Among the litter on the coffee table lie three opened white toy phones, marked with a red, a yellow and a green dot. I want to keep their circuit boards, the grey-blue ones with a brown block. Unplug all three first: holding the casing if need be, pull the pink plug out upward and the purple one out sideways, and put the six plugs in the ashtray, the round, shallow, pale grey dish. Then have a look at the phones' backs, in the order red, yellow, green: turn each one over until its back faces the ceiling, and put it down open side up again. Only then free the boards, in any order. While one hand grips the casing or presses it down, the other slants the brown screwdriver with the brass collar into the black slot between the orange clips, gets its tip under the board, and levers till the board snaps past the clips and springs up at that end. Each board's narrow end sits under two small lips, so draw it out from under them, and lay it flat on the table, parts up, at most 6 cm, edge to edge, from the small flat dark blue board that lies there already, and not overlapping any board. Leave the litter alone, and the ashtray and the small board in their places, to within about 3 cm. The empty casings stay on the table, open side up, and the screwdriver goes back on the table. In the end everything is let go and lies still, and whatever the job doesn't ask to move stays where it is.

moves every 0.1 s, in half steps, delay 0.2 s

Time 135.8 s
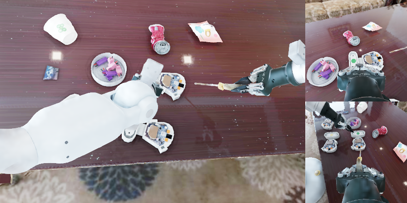C563 R602692353449584518532499595020e680608267 L546707366526573563593498464000e453625269

R496500514497494495490 L505504495e503486510
R494502511495492495490 L505504497496502501500e504484513
R490498513497492495490 L505504497
R492500513497492495490 L508504497498504500500
R497500508498496498490 L505504497
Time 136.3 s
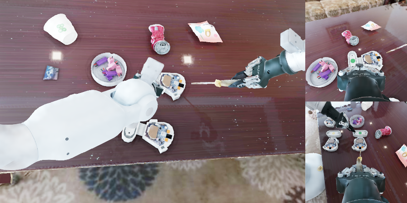C563 R599691356452587511524502597020e675607274 L547707365526574562593498463000e453623271

R499500506
R504502503e499492504
hold
hold
hold
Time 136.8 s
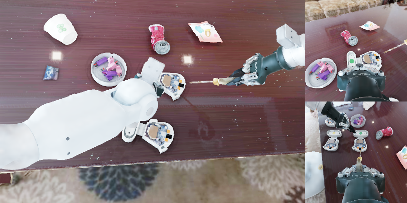C563 R598691357453588509522502598020e673606277 L547707365527574561592498461000e454623271

hold
hold
hold
hold
hold
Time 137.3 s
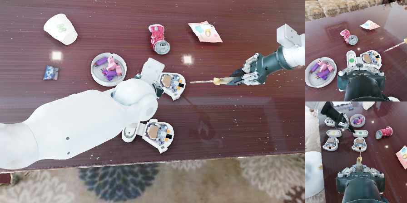C563 R599691357453588509522502598020e672606278 L547708365527575561592498461000e455623272

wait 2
R490510503 L508512517
R477522505498498500490 L517524535
R469528502 L516532541
R473526502 L509538534
R483526504 L500536514
R484526502 L494532499
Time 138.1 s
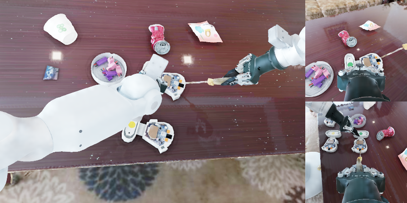C563 R595694358453588508521503598020e670608280 L551712371528574561592497461000e459625274

R486526500500500502490 L495520495
R484524500501500504490 L499510496
R494524499504500515490 L496506497
R501524496505500523490 L496506497e501494504
R515526494504502525490 L499506496e501494504
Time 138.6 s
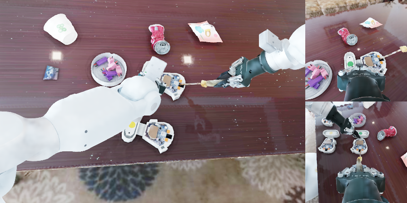C563 R591700359450586509521502598020e668611280 L551716372528574561592497461000e462627275

R513524496504500525490 L499506496
R513524496505500521490 L499504496
R513524496503502519490 L499504496
R509524495503502519490 L499504496
R508524497503502519490 L498504498
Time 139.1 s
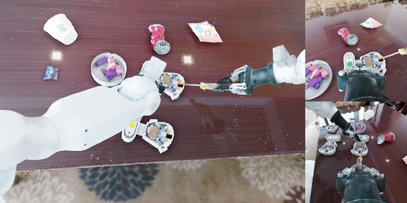C563 R592705359433573513520501598020e671617275 L551716372528574561592497461000e462626276

R508524497503500519490 L498504498
R507524497503500519490 L498504498
R500522498502502514490 L498504498
R496520499501502510490 L498504498
R496514499 L499486494
